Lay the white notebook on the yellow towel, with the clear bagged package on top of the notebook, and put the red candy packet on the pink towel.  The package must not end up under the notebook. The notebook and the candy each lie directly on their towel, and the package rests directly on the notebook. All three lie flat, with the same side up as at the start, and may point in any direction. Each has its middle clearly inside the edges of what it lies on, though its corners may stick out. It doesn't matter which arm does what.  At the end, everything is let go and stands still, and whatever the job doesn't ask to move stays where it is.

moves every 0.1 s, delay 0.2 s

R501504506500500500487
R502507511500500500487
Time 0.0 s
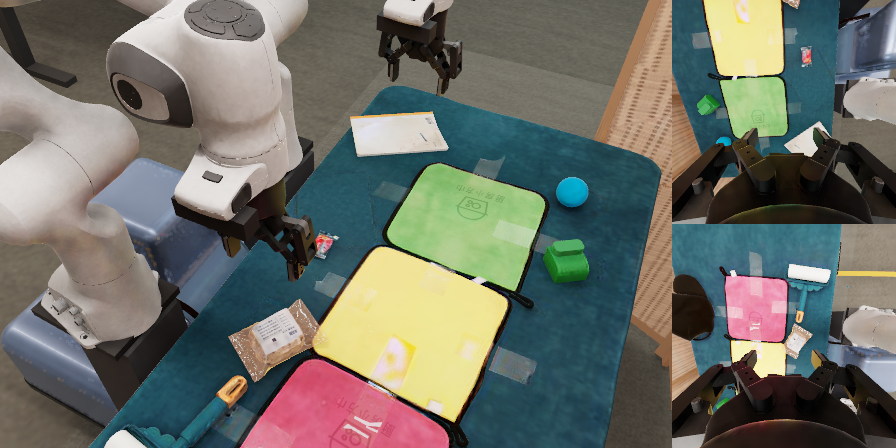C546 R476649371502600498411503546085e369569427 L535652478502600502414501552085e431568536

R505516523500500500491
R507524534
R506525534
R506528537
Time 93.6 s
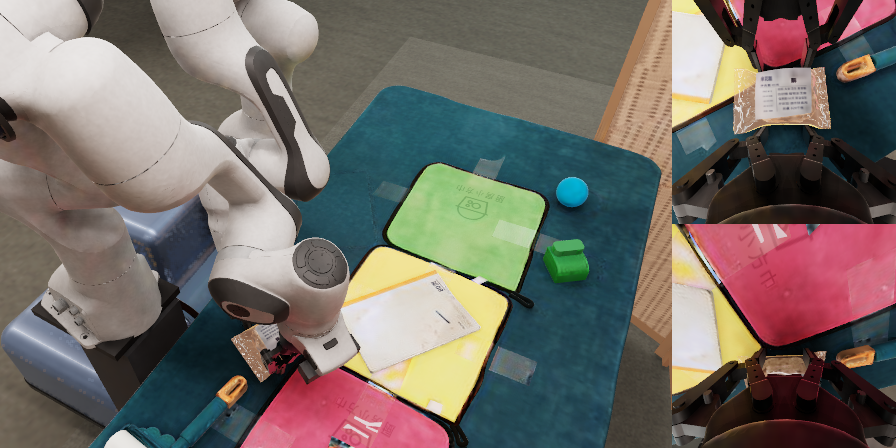C546 R482724382486597519418500443059e421570375 L467725404517595473416499445055e443576473

R483505521504502503500 L506496492
R483505521504502503500 L506495492
R483505521504502503500 L506493492
R483504521504502503500 L506491492
R483504521504502503500 L506489492
R483504521504502503500 L506487492
R483503521504502503500 L506484492
R483501521504501503500 L506482492
R483499521504501503500 L506479492
R483498520504501503500 L506477491
R484498519504501503500 L506476491
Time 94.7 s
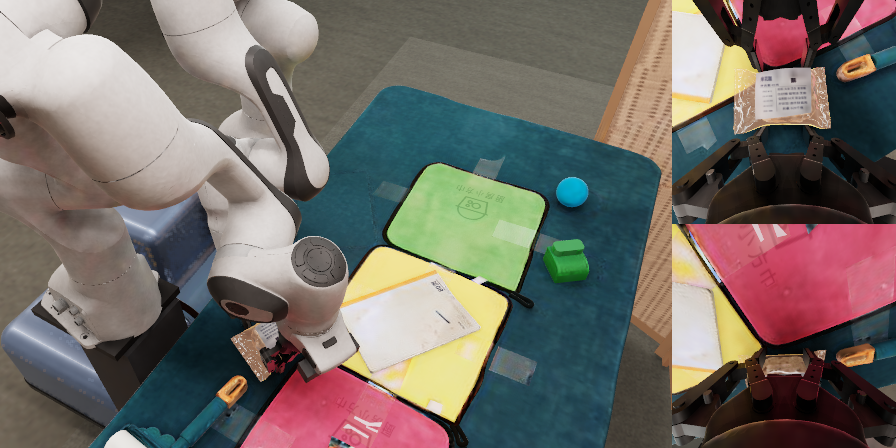C546 R482723383487597519417500444059e420570376 L467725404517595473416499445055e444576474

R484499517504500503500 L507476491
R484500517505500503500 L507478491
R484502518505500504500 L507479491
R484503518505500504500 L507480492
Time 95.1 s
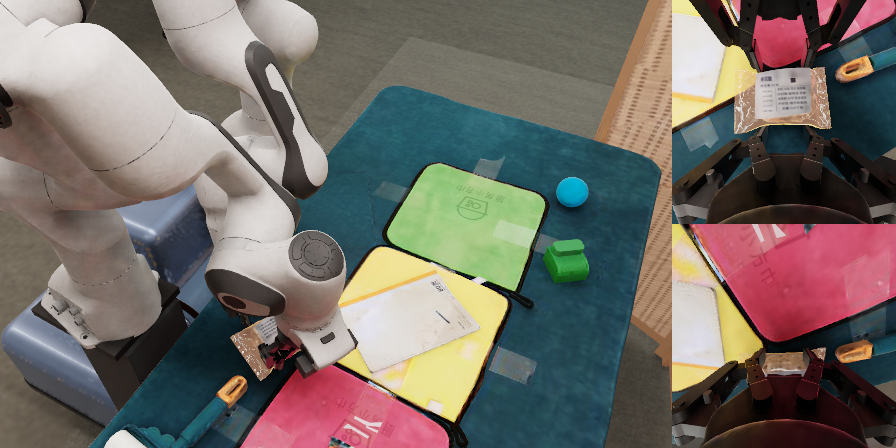C546 R481722383487597519417500444059e419569378 L467724404517595474417500445055e444575475

R485504519505500504500 L507481492
R485504519505500503500 L507481492
R485504519505500503500 L508481492
R485504519505500503500 L508481492
R485504518505500503500 L508482492
R486503519505500503500 L508481492
R486503519505500503500 L509480492
R488502519505500503500 L510478492
R489501520505500504500 L511477493
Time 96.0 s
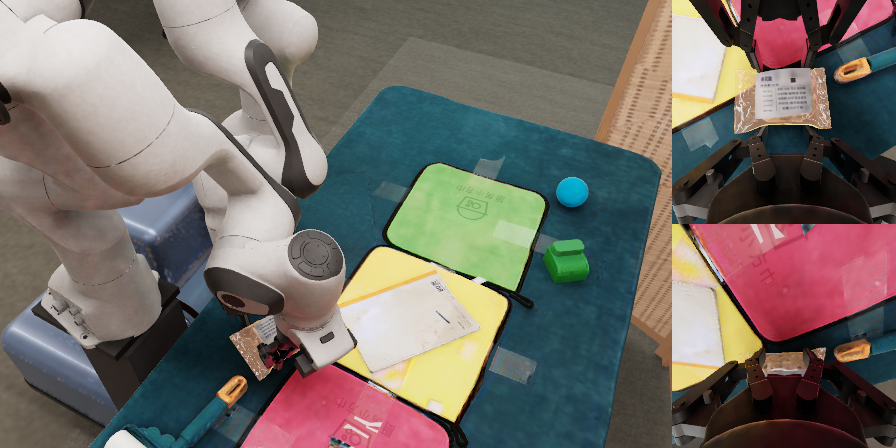C546 R481721383487597519417500444059e419568378 L466723404517595474417500445055e444575476

R492499521505499504500 L515475493
R496498521505499504500 L519473493499500500500
R501497522505499504500 L524472494
R505497522505498504500 L527472494
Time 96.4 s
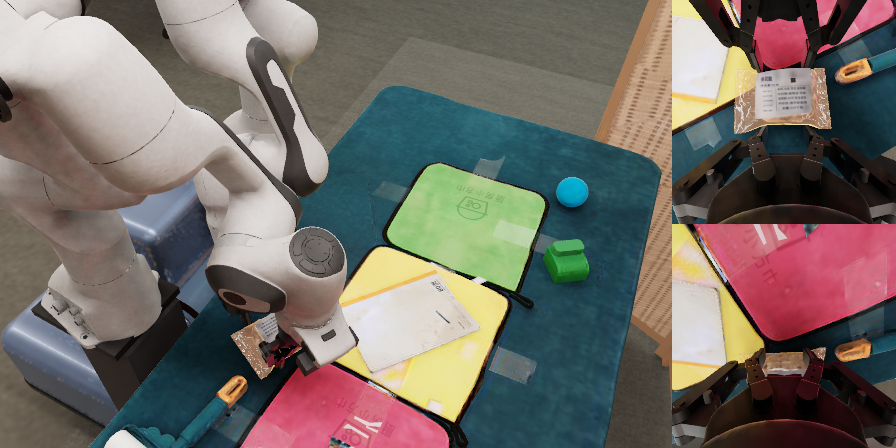C546 R482720384487597518417500444059e419568379 L467723404517595474417500444055e445574476

R510499524506498504500 L532473496498499500500
R514500526506498504500 L536475497
R518502527506498505500 L540477499499499500500
R519504527507499505500 L542479500499499501500
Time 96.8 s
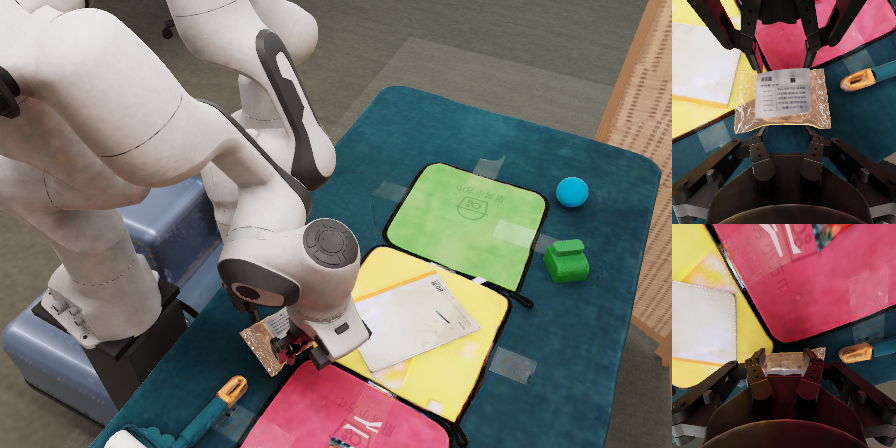C546 R487718384488598517419500442059e420568380 L472720404518595474418500443055e448572478

R521506528507498505500 L544481500499499501500
R522508527507498506500 L544482500499498501500
R521510526506498506500 L543483500
R521511526506498506500 L543483500498498500500
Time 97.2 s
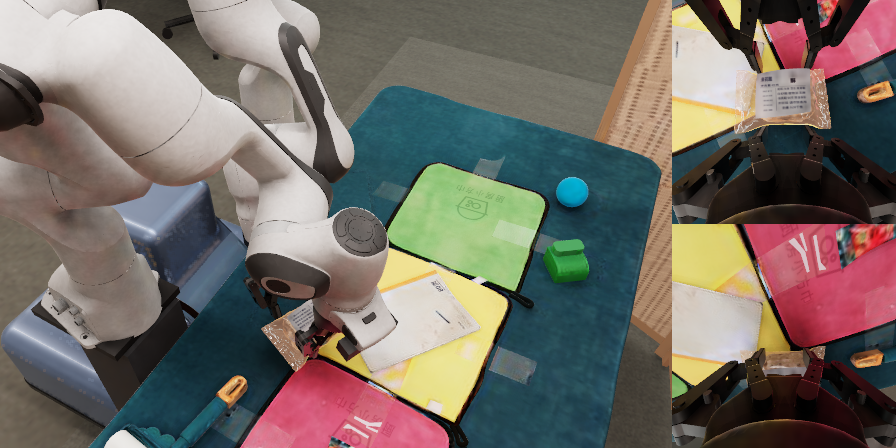C546 R497716386488598517420500439059e424570378 L481719406519595475420500441055e453571478

R521512525506498506500 L543483499
R521512524506498506500 L542483499498498500500
R521512523506498507500 L543483498
R522512522505498506500 L543483497497499500500
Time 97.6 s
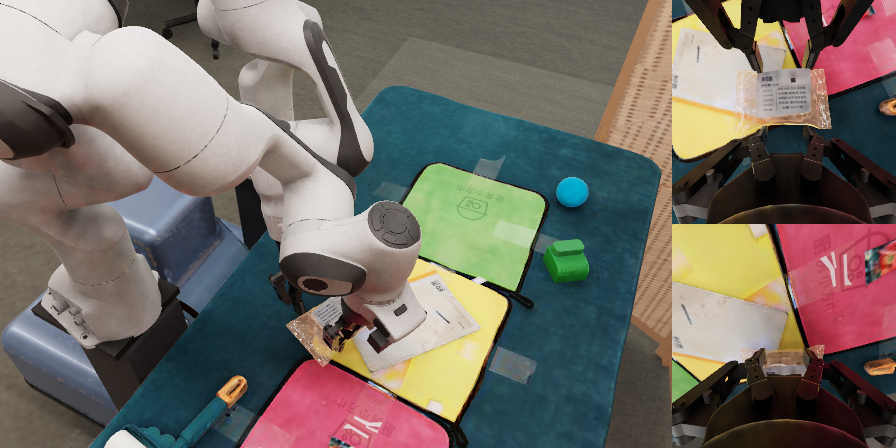C546 R507716389488598517422501437059e430574374 L491719408519595477422501438055e458571478

R523512521505498506500 L544482496497499500500
R524512520504498506500 L545482495497499499500
R524512520504498506500 L544482495497499499500
R524513520504498506500 L544482495497499499500
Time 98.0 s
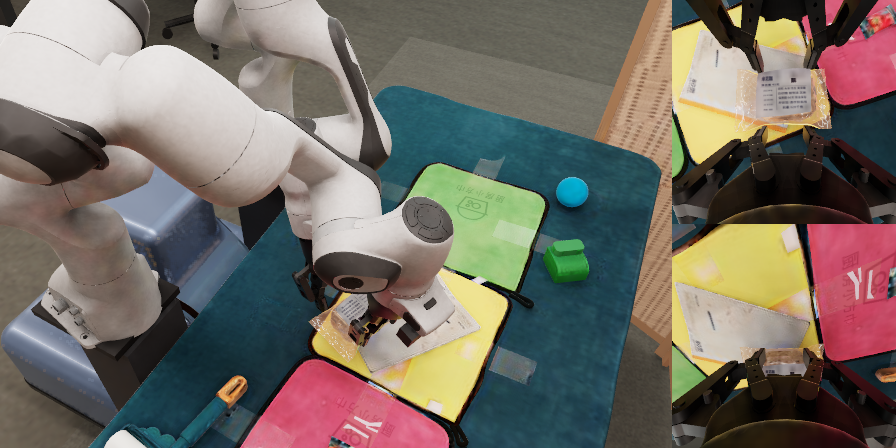C546 R517716392487598517424501435059e436578371 L501719410519596478424500435055e465571478

R522513519504498506500 L543483494497499499500
R520514518504498506500 L541483494497499498500
R511514516504499506500 L533483493497500498500
R508515515504500506500 L530484492497501498500
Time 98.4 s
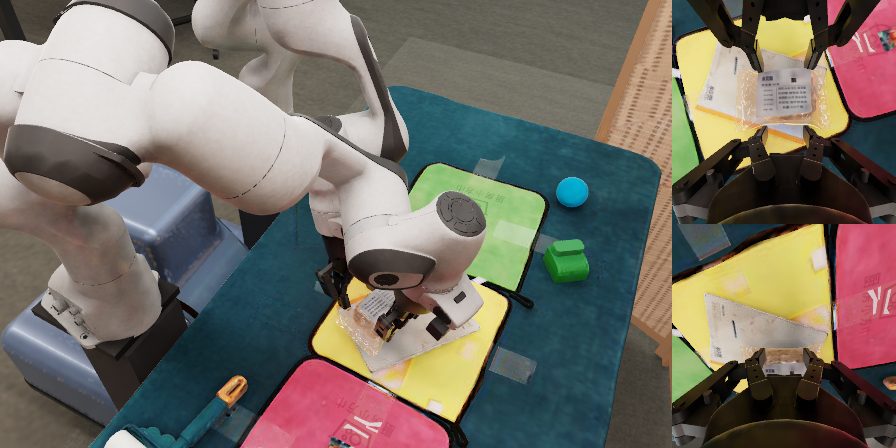C546 R527716394486597517427501432059e442583370 L510719412519596478426499433055e471571479

R506516514503500506500 L528486491497501498500
R504516513503500505500 L526486490497501498500
R503517513503500505500 L525488489497501498500
R501518512503500505500 L523489489498502498500
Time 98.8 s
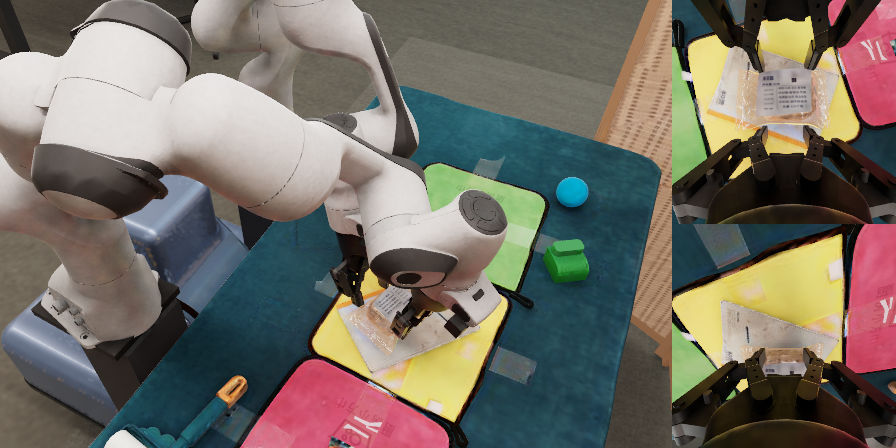C546 R532716395485597518428501431059e446587369 L516719413519596478428499431055e474571479

R499518512503500505500 L521490488498502497500
R497519512503500505500 L520491488498502497500
R496519512503501505500 L519492488498502497500
R495519511502501505500e512513498 L518493488497502497500
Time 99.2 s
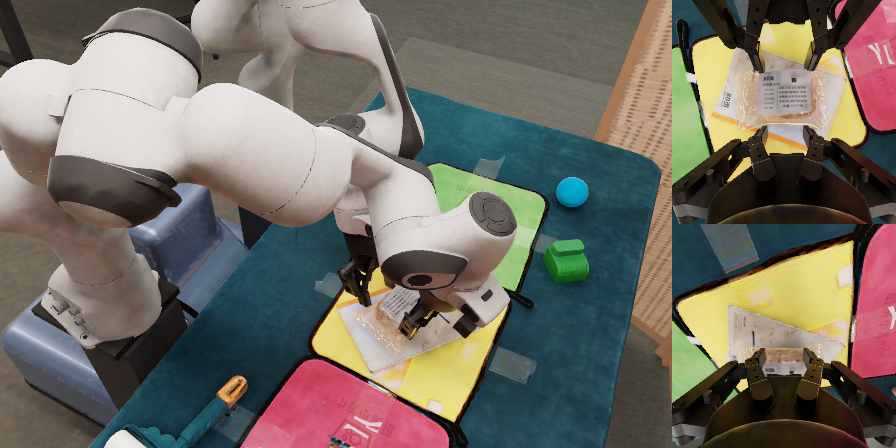C546 R535718396485597518428501430059e448589369 L518720414519596479428499430055e476572479

R494519511502501505500e511512498 L517493488497502497500
R494518511503501504500 L517493488497502497500
R493518511503501504500 L517493489497502497500
R493517511503501504500 L517492489497502497500
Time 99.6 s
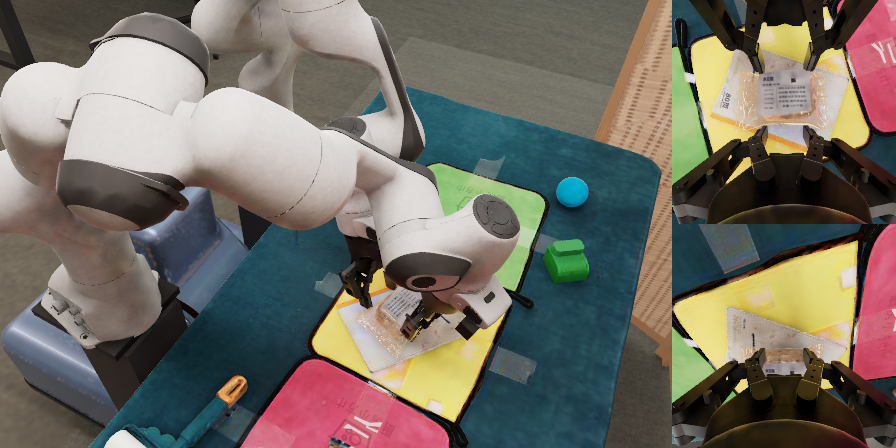C546 R536719396483597517429500430059e450590369 L519721414520596479428499430055e476573478

R493517511503501504500 L517492489497502497500
R493516511504501504500 L517491489497502497500
R493516511504501504500 L517491489497502497500
R493516511504501504500 L517491489498502497500
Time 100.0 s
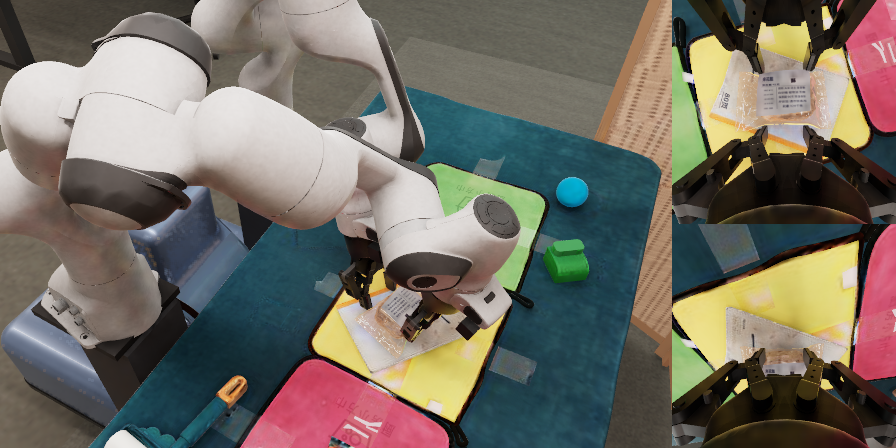C546 R536720396483597517429500430059e450590369 L519721414520596478428499430055e476573477

R493516511504501504500 L517491489498502497500
R493516511504501504500 L517491489498502497500
R493516511504501504500 L517490489498502497500
R493515511504501504500 L517492489498502497500
R493514511504501504500 L517493489498502497500
R493512510504501504500 L516496490498502497500
R494511510504501504500 L514498491498502497500
R495508507504501504500 L510499494498502497500
R497506505504501504500 L507499496498502498500
R498504502504501504500 L503499499498502498500
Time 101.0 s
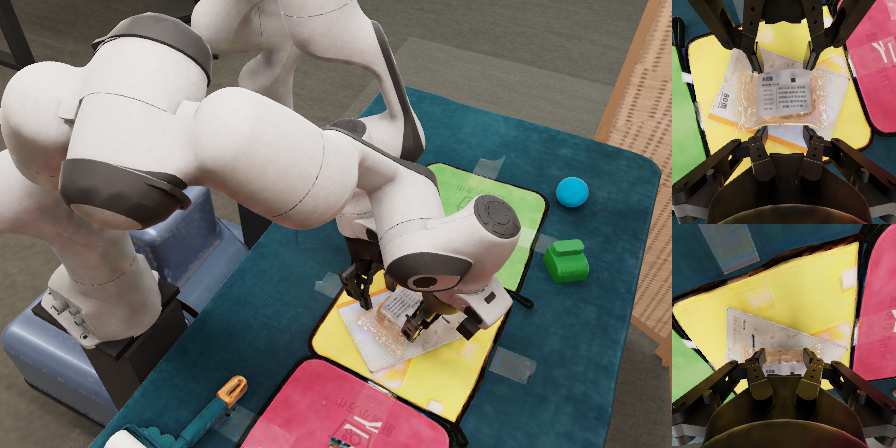C546 R536720396483597517429500430059e450590369 L519722413520596478428499431055e477574476

R500503501504501504500 L500498501498502498500
R500503501504501503500 L499497502
R502503500504501503500 L497497504
R503503499504501503500 L495496506
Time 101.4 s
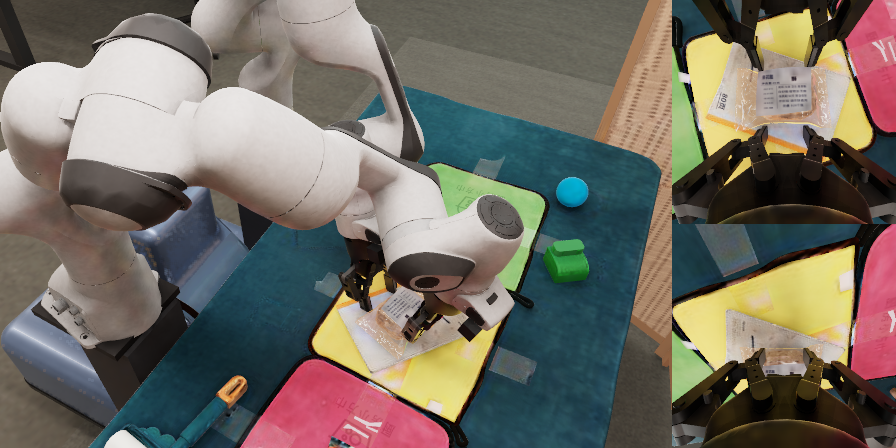C546 R536719395483597516429499430059e450591369 L519723413520595476427498431055e476574475

R505502498504501503500 L493496508
R506502498504501502500 L492496510
R506503498504501502500 L492496510
R504504500505500502500 L493496509
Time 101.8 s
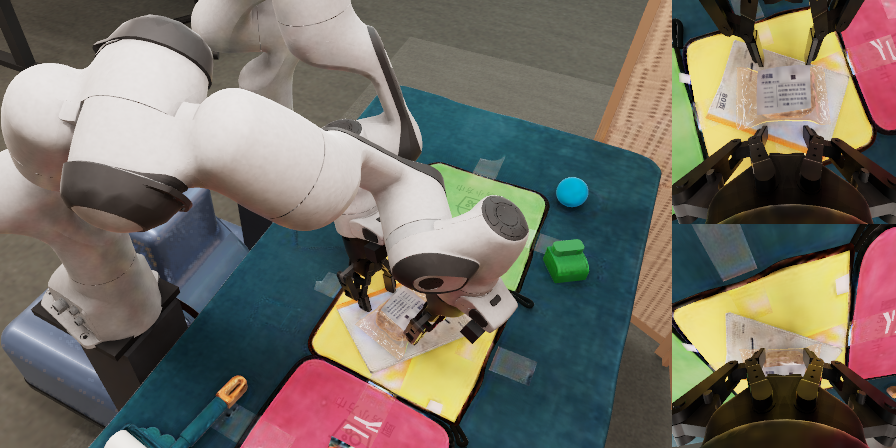C546 R537718394482597516428498431059e450591369 L518723414521595476427499432055e475575474

R502505501505500502500 L494496508
R501505502505500502500 L495495507
R500505503504500502500 L496495507
R500505503504500502500 L496495507
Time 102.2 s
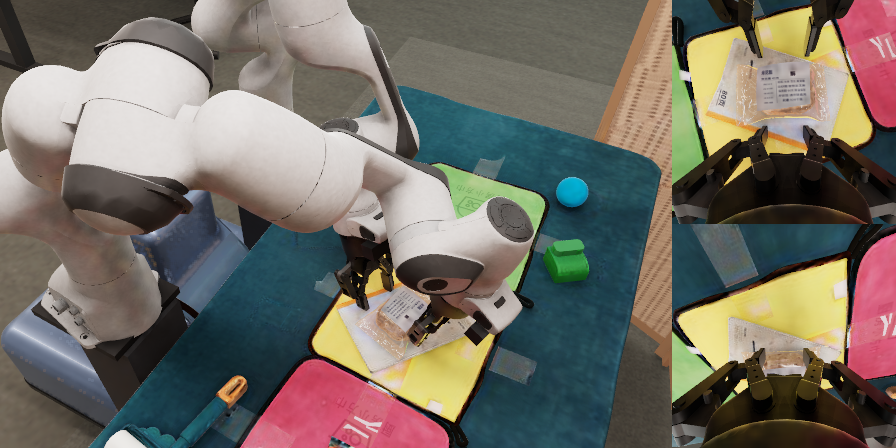C546 R538718393482597516428498431059e451591368 L518723415521595475427499432055e473575474

R500505502504500502500 L497495505
R501504502504500502500 L497495504
R501503502503500501500 L498495502
R501502501 L499495500
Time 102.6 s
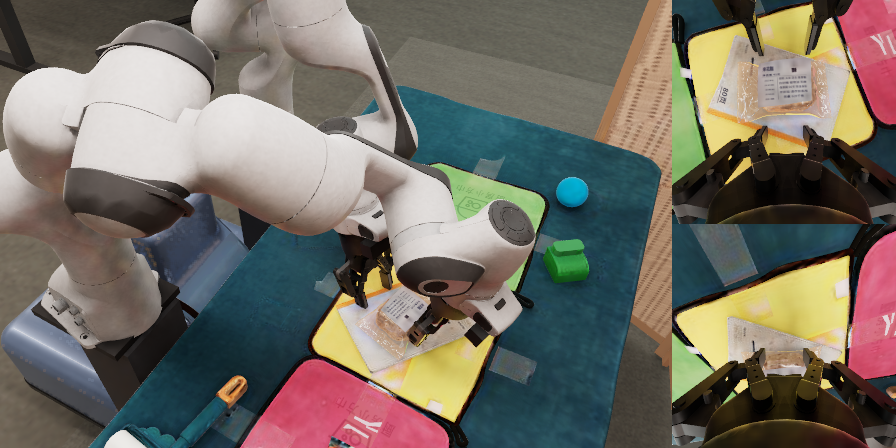C546 R538719393481597518428498431059e451592368 L517723416521595476427499432055e473574474

L500495499
L501497499
hold
R499499499
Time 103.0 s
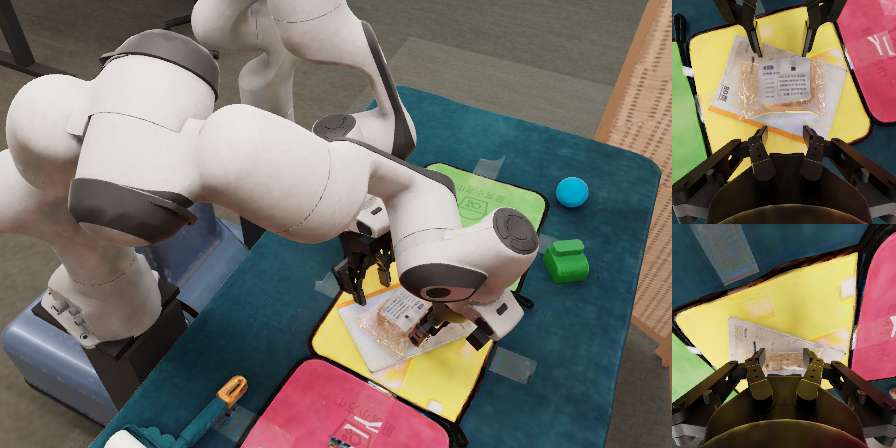C546 R539720394480596520428500431059e452594367 L516722416521595475427498432055e473573475

R499499499 L501502501
L501502501
L501502501
R499499499 L501502501
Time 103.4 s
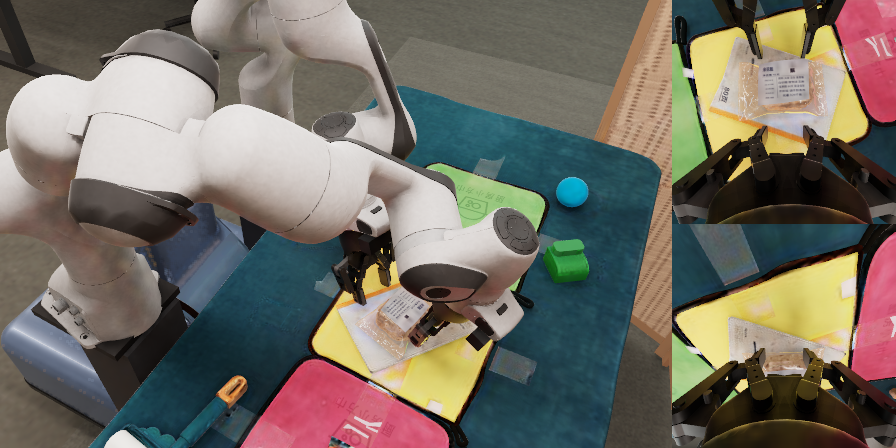C546 R539720394480596520428500431059e452594367 L516721416521594475427498432055e473573476

hold
hold
hold
hold
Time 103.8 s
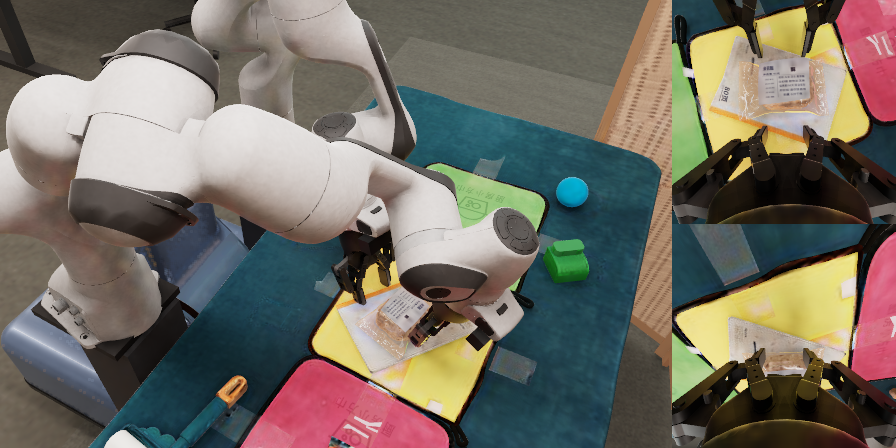C546 R539720394480596520428500431059e452594367 L516721416521595475427498432055e473573476

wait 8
R499496500500500500526 L501496499500500500530
R499493499500500500526 L500492500500500500530
R501483498500500500522 L499482501500500500526
R502475498500500500513 L497471502500500500518
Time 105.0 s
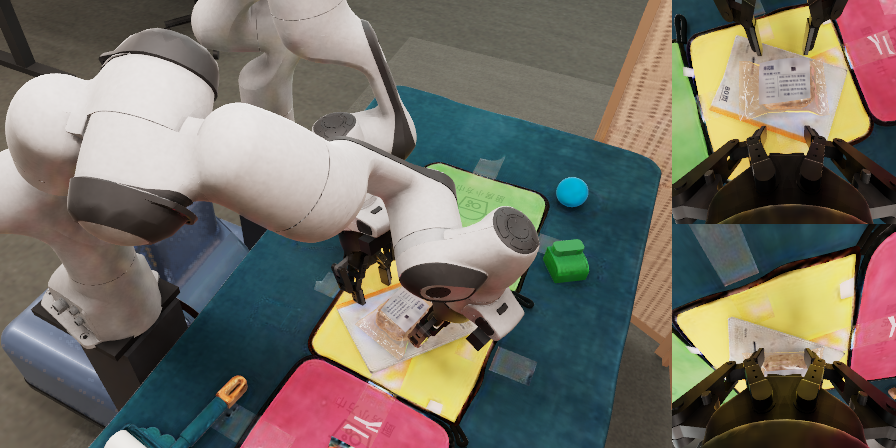C546 R539719393480596520428499431067e451593367 L516721417521595476427499432063e473573476

R505465496 L493458504500500500510
R507458494 L488448507
R511449491 L480440513
R515444488 L473436518499500504500
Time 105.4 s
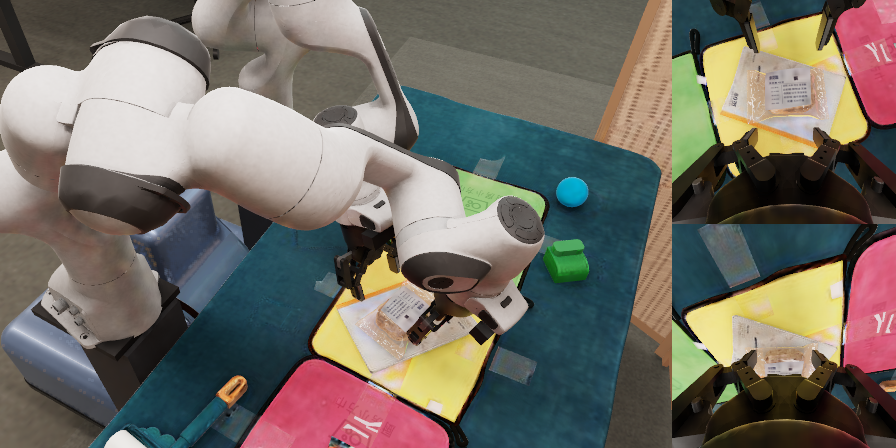C546 R539713392480596519428499431084e449590369 L519716416524594477427502432085e471570482

R517442486 L469435521498499505500e556484641
R518442486 L470432523497498505500e563498651
R516454489 L475438518495498505500e555507634
R513465492 L478448515494498505500
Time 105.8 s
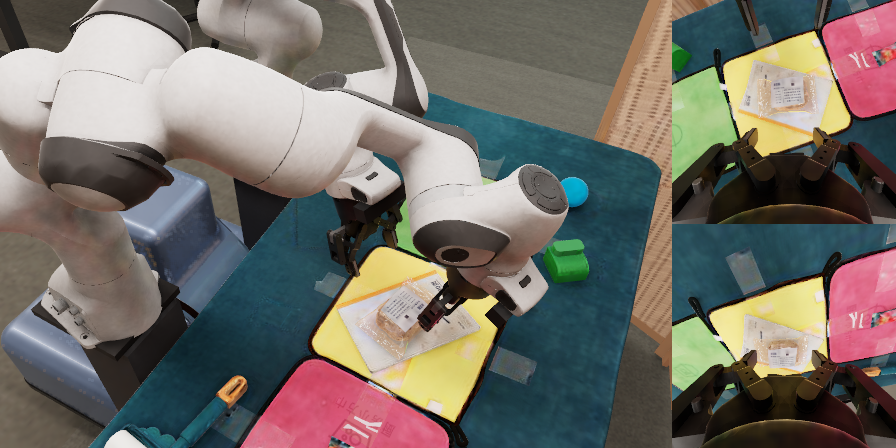C546 R542697388480596518428498431084e446585371 L516701419525595480426506433085e473563503

R509480496 L482467512494499505500
R506491499 L487483510496500503500
R505497501 L491493507
R504499501 L494497506
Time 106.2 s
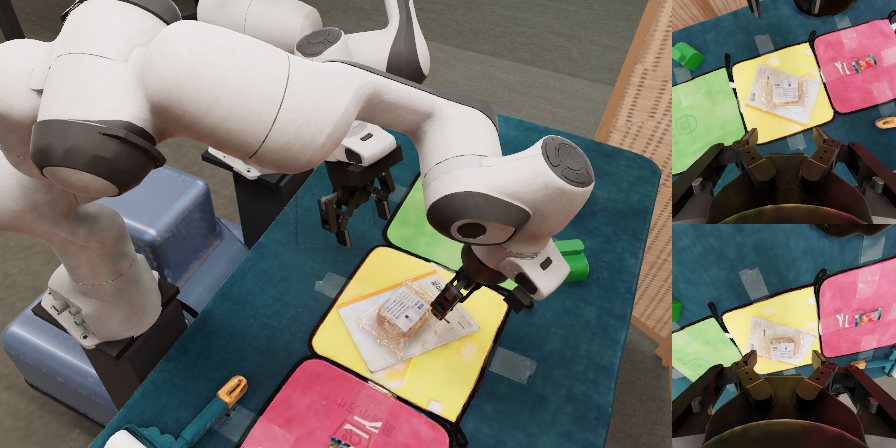C546 R544687385480596517428498431084e444583373 L512687422522595477427500432085e485564530

R505499501 L496498504
R505500501 L497497504
R504501501 L498497503
R503502501 L498497503
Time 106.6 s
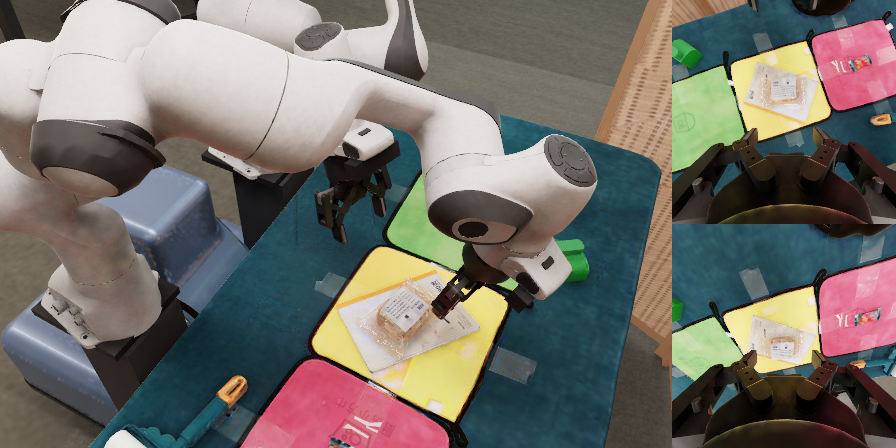C546 R544686385480596518428498431084e444583373 L510686423521595477427499432085e486565534

R502502501 L499498502
hold
hold
hold
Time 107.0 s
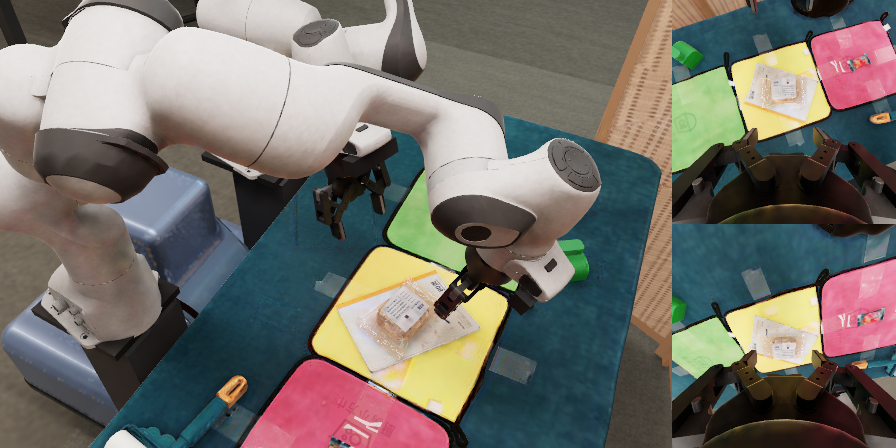C546 R545686386480596520428500431084e445584372 L510686424521595476426499432085e486566535

hold
hold
hold
hold
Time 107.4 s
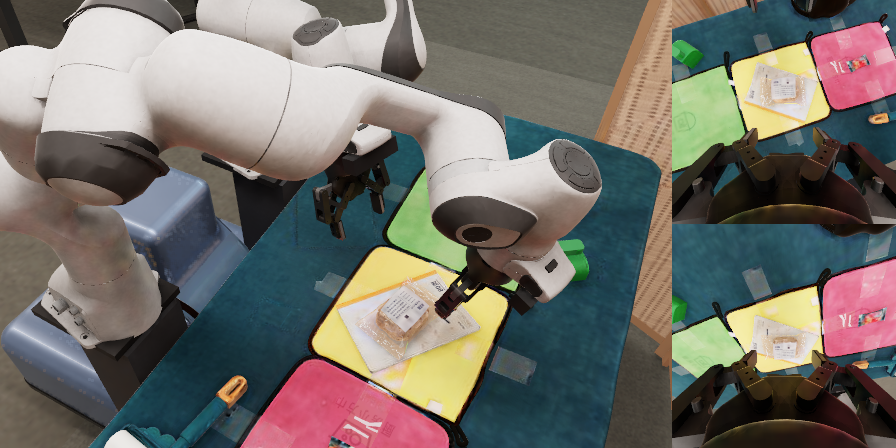C546 R546686386481596520428500431084e445584372 L510686424521595475427498432085e487566536

hold
hold
hold
hold
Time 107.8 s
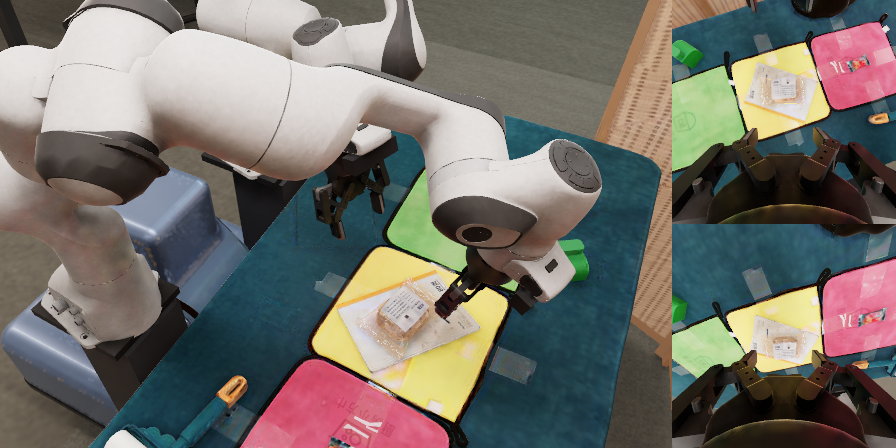C546 R546686386480596520428500431084e445584372 L510686424521595475427499432085e487566536

hold
hold
hold
hold
